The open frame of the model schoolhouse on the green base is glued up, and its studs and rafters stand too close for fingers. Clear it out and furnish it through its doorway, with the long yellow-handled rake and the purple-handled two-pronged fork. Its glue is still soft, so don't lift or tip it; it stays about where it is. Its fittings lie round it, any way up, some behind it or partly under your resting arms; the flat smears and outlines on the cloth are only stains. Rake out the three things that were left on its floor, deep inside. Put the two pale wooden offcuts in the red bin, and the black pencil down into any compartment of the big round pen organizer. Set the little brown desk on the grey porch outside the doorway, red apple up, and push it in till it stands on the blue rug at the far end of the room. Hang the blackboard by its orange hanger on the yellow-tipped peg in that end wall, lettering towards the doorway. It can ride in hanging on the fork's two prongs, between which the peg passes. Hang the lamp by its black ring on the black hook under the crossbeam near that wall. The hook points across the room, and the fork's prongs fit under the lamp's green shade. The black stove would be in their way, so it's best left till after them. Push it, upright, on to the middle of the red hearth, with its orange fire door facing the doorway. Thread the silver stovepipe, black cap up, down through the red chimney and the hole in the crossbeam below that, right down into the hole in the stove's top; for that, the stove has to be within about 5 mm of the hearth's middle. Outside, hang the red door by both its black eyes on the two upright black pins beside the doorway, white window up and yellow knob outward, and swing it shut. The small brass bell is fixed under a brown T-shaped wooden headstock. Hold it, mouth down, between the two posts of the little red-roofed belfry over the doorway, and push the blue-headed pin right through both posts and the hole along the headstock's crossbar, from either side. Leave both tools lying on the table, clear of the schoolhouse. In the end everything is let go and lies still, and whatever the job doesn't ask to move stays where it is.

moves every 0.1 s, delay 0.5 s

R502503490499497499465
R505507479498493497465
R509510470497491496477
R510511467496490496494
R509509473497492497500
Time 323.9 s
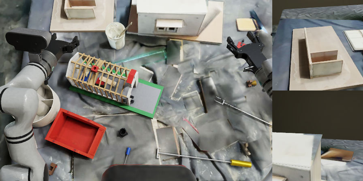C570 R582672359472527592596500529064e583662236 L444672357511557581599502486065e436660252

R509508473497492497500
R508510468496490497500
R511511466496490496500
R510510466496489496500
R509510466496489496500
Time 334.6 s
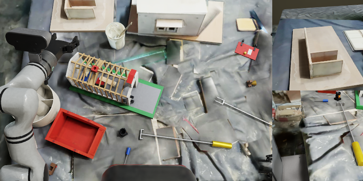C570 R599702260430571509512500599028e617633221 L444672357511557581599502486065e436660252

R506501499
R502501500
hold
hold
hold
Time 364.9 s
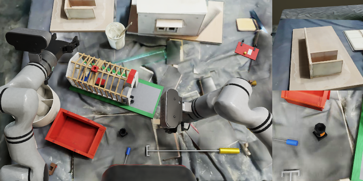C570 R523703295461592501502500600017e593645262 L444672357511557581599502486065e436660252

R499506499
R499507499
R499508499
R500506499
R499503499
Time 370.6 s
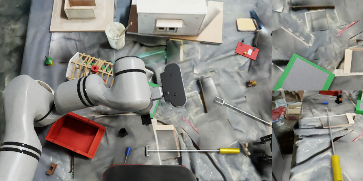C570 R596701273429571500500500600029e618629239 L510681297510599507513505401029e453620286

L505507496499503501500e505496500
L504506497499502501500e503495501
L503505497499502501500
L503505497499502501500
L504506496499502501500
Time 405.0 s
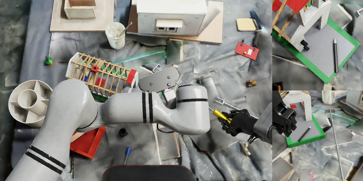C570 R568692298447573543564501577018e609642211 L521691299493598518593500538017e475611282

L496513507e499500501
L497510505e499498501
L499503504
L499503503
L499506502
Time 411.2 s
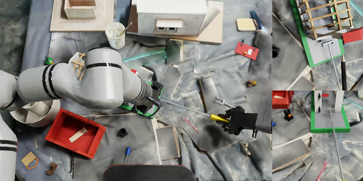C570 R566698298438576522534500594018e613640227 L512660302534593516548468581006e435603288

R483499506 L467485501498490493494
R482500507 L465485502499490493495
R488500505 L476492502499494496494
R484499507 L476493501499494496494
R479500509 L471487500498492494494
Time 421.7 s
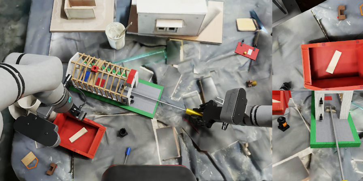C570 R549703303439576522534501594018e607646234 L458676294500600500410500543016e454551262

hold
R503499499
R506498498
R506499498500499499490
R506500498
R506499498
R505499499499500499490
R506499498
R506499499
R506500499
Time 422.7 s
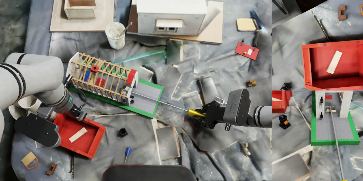C570 R552703302439577521533500594018e608645233 L458676294500600500410500543016e454551262

R506500498
R507500498
R506501498
R506501498
R506500498
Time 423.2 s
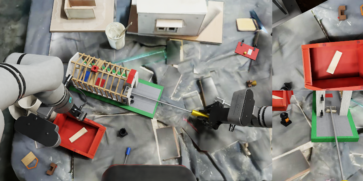C570 R555702301440577520533500595018e609644233 L458676294500600500410500543016e454551262

R506500498
R506500498
R507501498
R505501498
R505501498
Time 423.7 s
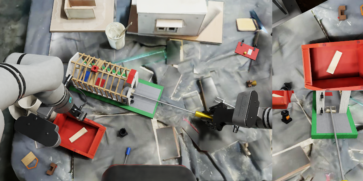C570 R558702300440577520533500595018e610644231 L458676294500600500410500543016e454551262

R506500498
R506500498
R506500498
R507501497
R506501498
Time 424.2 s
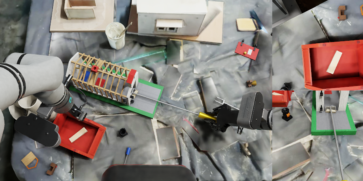C570 R560702299440577520532500595018e610643230 L458676294500600500410500543016e454551262

R506500498
R506500498
R506501498
R506501498
R506500497
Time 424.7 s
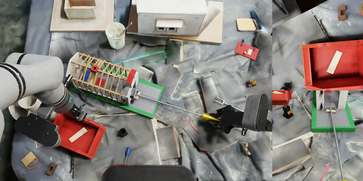C570 R563702298440577520533500595018e611642229 L458676294500600500410500543016e454551262

R505500497
R506500498
R507500498
R506501498
R505501497
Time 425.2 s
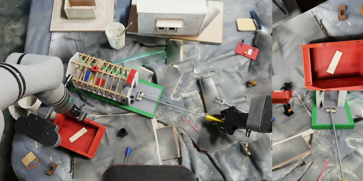C570 R566702297440577520533500595018e612641228 L458676294500600500410500543016e454551262

R506500497
R506500498
R506500498
R507501498
R506501498
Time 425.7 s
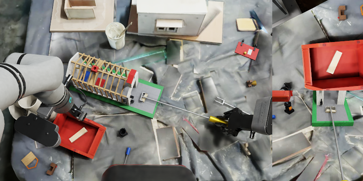C570 R568702296440577520533500595018e612641227 L458676294500600500410500543016e454551262

R505500498
R506500497
R506500497
R503501499
hold
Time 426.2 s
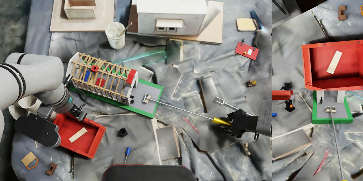C570 R572702295440577520533500595018e613640226 L458676294500600500410500543016e454551262

hold
hold
hold
R498492501500501499490 L503499501500505500506
R496484501 L506499502500509500506
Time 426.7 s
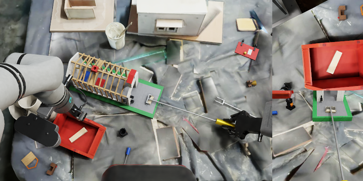C570 R573702294440577520533501594018e613639225 L458676294500600500410500543016e455551262

R496485503501506499490 L509499503500513500500
R495490503500511500490 L511499503500515501500
R494492503501514501490 L513499504500517501500
R494492505501516501490 L514499504500519501500
R494492505501516502490 L513499504500519501500
R493491505502516502490 L513499503500519501500
R496495502501509501490 L513499504500519501500
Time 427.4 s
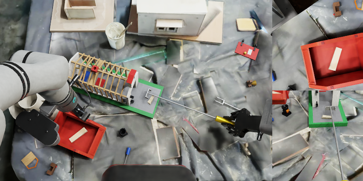C570 R571697295443578526541500591018e613639222 L462675295500600500419500558021e455552263

L512499504500519501500
L511499503500518501500
L511499503500518501500
L510500503501519500500
L510500503501519500500
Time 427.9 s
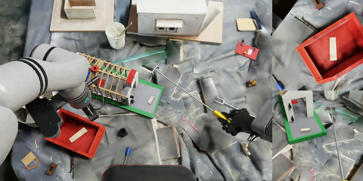C570 R568692298449576541563500578018e610641213 L469674297499600501445499583021e458553264

L510499503500518501500
L510499504500518501500
L509500503500519501500
L508500503500519501500
L508500502500518501500
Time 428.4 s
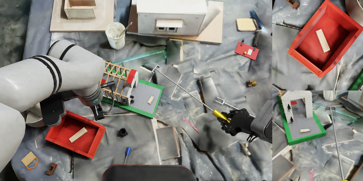C570 R568692298449576541563500578018e610641213 L476674299499600502481498598021e459554265

L508500502500518500500
L509500503500519500500
L508500503501518501500
L508500502501518501500
L508500502500519501500
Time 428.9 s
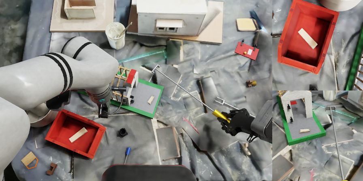C570 R568692298449576541563500578018e610641213 L481674300498600502516498599021e460556267

L508500503500519500500
L507500502500518500500
L507500503500518501500
L508500503501519501500
L508500502501518501500
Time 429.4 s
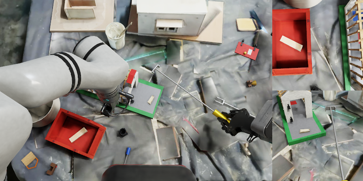C570 R568692298449576541563500578018e610641213 L486673301499600503549498587021e460557268

L508500502500518501500
L507500502500519500500
L507501502500518500500
L507500503500518501500
L508500503500518501500
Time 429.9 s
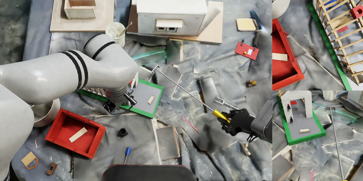C570 R568692298449576541563500578018e610641213 L490673302499600504574498567021e460559270

L507500502500518501500
L508500502501519500500
L508500503501518500500
L508500503500518501500
L508501503500518501500
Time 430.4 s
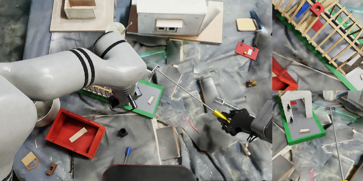C570 R568692298449576541563500578018e610641213 L495673303500600504594498534021e461562272

L508501503500518500500
L508501503500517500500
L507501503500515501500
L505501502500511501500
L505501502500510500500
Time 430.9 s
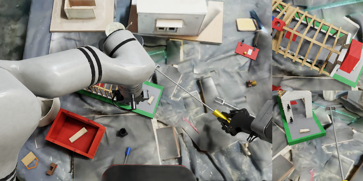C570 R568692298449576541563500578018e610641213 L500673304501600505600499503021e461564274

L506500502500511500500
L506500503501511501500
L504501502501508501500
hold
hold
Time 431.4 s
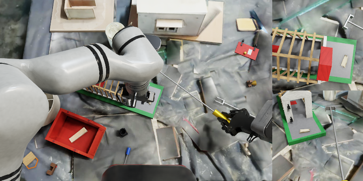C570 R568692298449576541563500578018e610641213 L503673305502600504597499477021e463567276

hold
hold
L504500503500503500500
L507501505500506500500
L507502504499505500500
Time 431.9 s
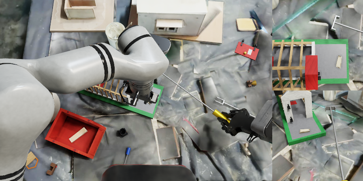C570 R568692298449576541563500578018e610641213 L505673306502600504594500466021e464569277

L505502503499504500500
R500501500 L506502502500505500500
L506502502500505500500
R499500500 L506502503500505500500
L503502502
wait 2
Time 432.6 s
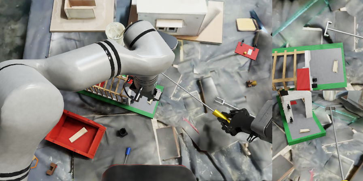C570 R568693298449576541563500578018e610641213 L509673308502600504590500457021e466572278

hold
hold
L501510503500501500500
L503520505500503500500
L503530506499504501500
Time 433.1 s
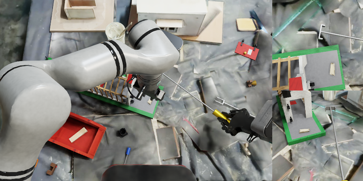C570 R568693298449576541563500578018e610641213 L510674309503600504588500453021e468575278

L503535508499504501500
L501525504
L502525503500502500500
L504527508501503500500
L501525504500503501500
L501520502
L501518503500501500500
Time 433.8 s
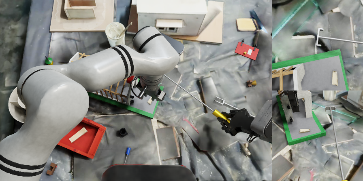C570 R568693298449576541563500578018e610641213 L512688312503600503585499447021e472585281

L501516503
L500513502500501500500
L499508501
L499506501
L500507502
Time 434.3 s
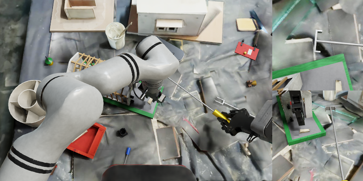C570 R568693298449576541563500578018e610641213 L514697315503600504583500444021e474592282

L500508501
L500508501
L500508501
L499506501
L499503501
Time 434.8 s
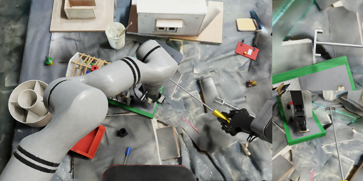C570 R568693298449576541563500578018e610641213 L514702315503600503583500444021e475597282

hold
hold
hold
L500502501
L500503501
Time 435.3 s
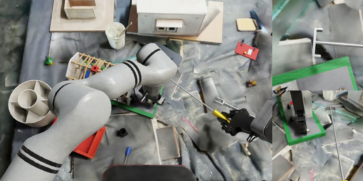C570 R568693298449576541563500578018e610641213 L514705315503600503583500444021e476599282

L499503500
L499503500
L500503500
L500504500
L499504500
L500500500
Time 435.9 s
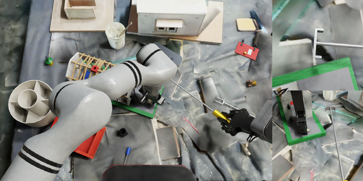C570 R568693298449576541563500578018e610641213 L514706316503600504583500444021e476600282

hold
L500499500
hold
L500500500500500500493
L500501500500500500493
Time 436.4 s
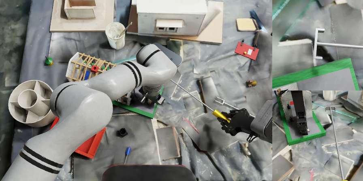C570 R568693298449576541563500578018e610641213 L514706316503600504583500444021e476601282

L500501499500500500495
hold
hold
hold
hold
hold
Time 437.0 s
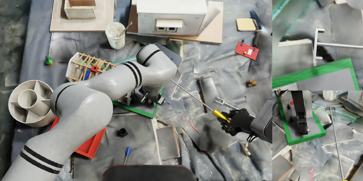C570 R568693298449576541563500578018e610641213 L514707316503600504583500444015e476601282

L500500500500500500485
L500500500500500500486
L500500501500500500489
L500500501500500500489
L500500500500500500489
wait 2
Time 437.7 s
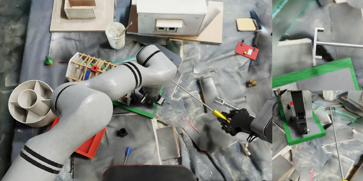C570 R568693298449576541563500578018e610641213 L514707316503600504583500444012e476601282

hold
hold
L500489500
L500477499
L497470487501497500490
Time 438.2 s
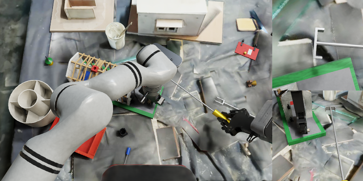C570 R568693298449576541563500578018e610641213 L514707316503600504583500444012e475598282

L494470473501495499490
L485475475501496499490
L480479483502495498490
L477483483501495498490
L475486487501496498490
L471489491501496499490
L468491491500496499490
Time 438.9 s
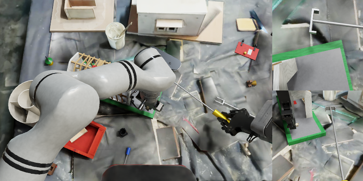C570 R568693298449576541563500578018e610641213 L509695304502600503587499450012e469583281

L482494496
L481496495501498500490
L473496490501498500490
L467495489500498500490e476487494
L482496496
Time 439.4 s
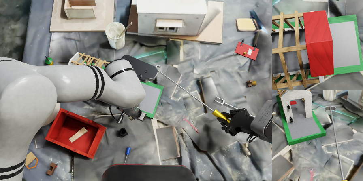C570 R568693298449576541563500578018e610641213 L495690297504600503590498456012e460570279

L480498494501498500490
L473497490
L467496489501499501490
L483497496
L482497494501499500490
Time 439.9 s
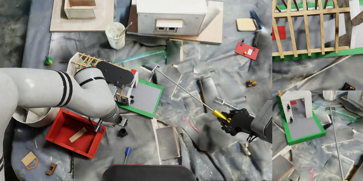C570 R568693298449576541563500578018e610641213 L482689292503600503592498460012e450564276

L474497491501499500490
L467497488500498501490
L476508491
L481520493501499500490
L491515495
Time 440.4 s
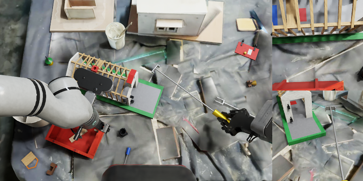C570 R568693298449576541563500578018e610641213 L468688287502600503593500462012e445561273

L499515497e512510509
L502519500e520513511
L499520498
L500511498
L502508500
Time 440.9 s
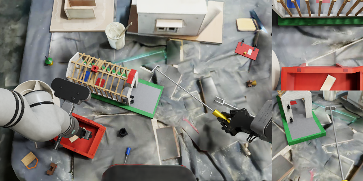C570 R568693298449576541563500578018e610641213 L458694283501600504594500465012e445561274

L502509500
L501510500
L501508500
L501507500e509507503
L501507500e507507503
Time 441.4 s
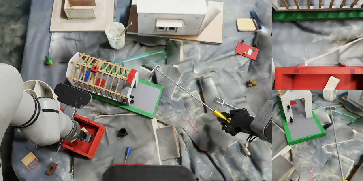C570 R568693298449576541563500578018e610641213 L458700283501600504594500465012e453566277

L501508499
L500506499
L500503499
hold
hold
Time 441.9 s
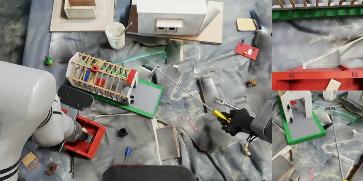C570 R568693298449576541563500578018e610641213 L458705283501600505593500464012e460569278

hold
L501500500500500499514
L501500500500500499512
L500500500500500500509
hold
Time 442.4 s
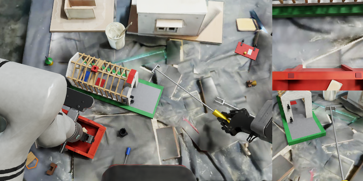C570 R568693298449576541563500578018e610641213 L458706283501600504593500464012e462571279

hold
hold
hold
hold
hold
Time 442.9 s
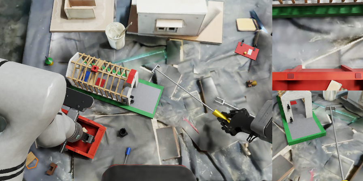C570 R568693298449576541563500578018e610641213 L458706283502600504593500464022e460570278

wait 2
L500489500
L500479500
L500468503
L499462503
L489465493496498501500
L480471482492497503500
L475485475490496504500
L476495475490498503500
L477499474490499503500
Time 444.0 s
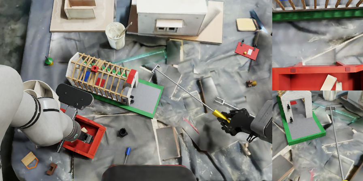C570 R568693298449576541563500578018e610641213 L458695283501600504592501462022e447563275

L477500475490499504500
L477500475489499504500
L479500476490499503500
L488500485494499502500
L490500488496499502500
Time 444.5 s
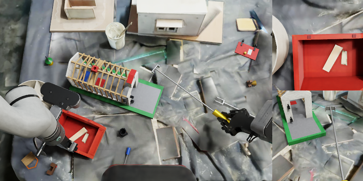C570 R568693298449576541563500578018e610641213 L445687269493599485592500462022e429560269

L489500487495499502500
L488500486495499502500
L491500490496499501500
L492500492497500501500
L494500493
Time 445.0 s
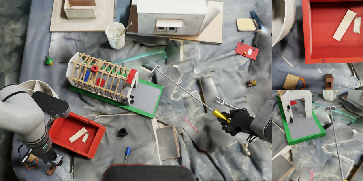C570 R568693298449576541563500578018e610641213 L438687261489596474592500462022e425562270

L495500494498500501500
L495500495
L495501494498499501500
L495501494497499501500
L497500496
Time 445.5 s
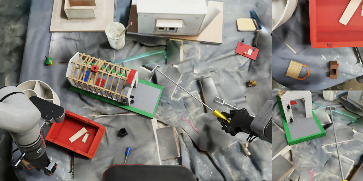C570 R568693298449576541563500578018e610641213 L433687256486594468592500461022e424563270

L499500498
hold
hold
L501510501
L502521503
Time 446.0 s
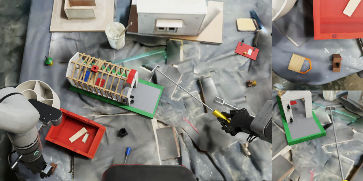C570 R568693298449576541563500578018e610641213 L431687254485592464592500461022e424565272

L501529504
L501529502
L501523501
L500519500
L499517499
L499514498
